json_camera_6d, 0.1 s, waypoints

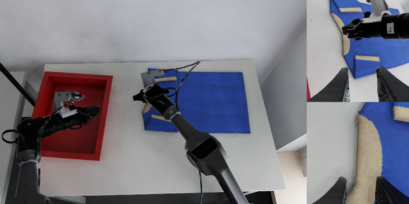R -18 -28 1109, -12 1 99, 97 -22 12, 28. L -200 29 873, 65 -26 71, 74 3 -67, 28. Camera 1035, 0 -42 -91
{"right": {"position": [-0.018, -0.028, 1.109], "rotation": [-0.221, -0.975, -0.015, 0.968, -0.222, 0.118], "gripper": 0.028}, "left": {"position": [-0.200, 0.029, 0.873], "rotation": [-0.160, -0.964, -0.212, 0.739, 0.026, -0.674], "gripper": 0.028}}

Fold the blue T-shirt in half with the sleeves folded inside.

{"right": {"position": [-0.018, -0.031, 1.125], "rotation": [-0.211, -0.977, -0.012, 0.971, -0.211, 0.116], "gripper": 0.028}, "left": {"position": [-0.200, 0.029, 0.873], "rotation": [-0.152, -0.965, -0.214, 0.738, 0.033, -0.674], "gripper": 0.028}}
